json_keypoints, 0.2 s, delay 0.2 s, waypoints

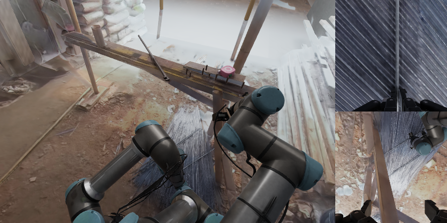R 378 -304 731, 50 0 -87, -2 100 -1, 87. L 436 -141 11, 3 -5 -100, 84 55 0, 9. Camera -88 -45 1284, 67 0 -74, 2 -100 2
{"right": {"points": [318.3, -304.7, 834.7, 379.2, -358.0, 731.2, 377.1, -250.8, 730.3]}, "left": {"points": [432.2, -135.1, 131.2, 447.8, -133.0, 11.4, 423.5, -148.8, 11.5]}}

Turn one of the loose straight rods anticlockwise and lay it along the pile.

{"right": {"points": [318.3, -304.7, 834.7, 379.2, -358.0, 731.2, 377.1, -250.7, 730.3]}, "left": {"points": [431.9, -134.9, 147.5, 443.9, -135.2, 27.7, 427.1, -146.1, 27.7]}}
